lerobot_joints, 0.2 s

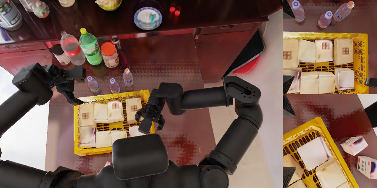R joints 82 -135 -69 -129 -9 17 67, 274 -59 208, -19 13 -97, 46 89 3, 96. L joints 60 113 67 -114 39 39 -67, 433 238 332, 0 -34 -94, -100 0 0, 103. Camera 17 -20 1313, 37 -2 -93, -9 -100 -2
{"right_j1.pos": 81.6, "right_j2.pos": -135.4, "right_j3.pos": -68.5, "right_j4.pos": -129.0, "right_j5.pos": -9.4, "right_j6.pos": 16.6, "right_j7.pos": 66.7, "right_grip.pos": 93, "left_j1.pos": 59.6, "left_j2.pos": 112.6, "left_j3.pos": 66.7, "left_j4.pos": -114.0, "left_j5.pos": 38.7, "left_j6.pos": 39.3, "left_j7.pos": -66.7, "left_grip.pos": 100}

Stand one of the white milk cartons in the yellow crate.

{"right_j1.pos": 80.2, "right_j2.pos": -128.6, "right_j3.pos": -69.9, "right_j4.pos": -133.3, "right_j5.pos": -13.3, "right_j6.pos": 22.8, "right_j7.pos": 65.7, "right_grip.pos": 93, "left_j1.pos": 59.6, "left_j2.pos": 112.6, "left_j3.pos": 66.7, "left_j4.pos": -114.0, "left_j5.pos": 38.7, "left_j6.pos": 39.3, "left_j7.pos": -66.7, "left_grip.pos": 100}
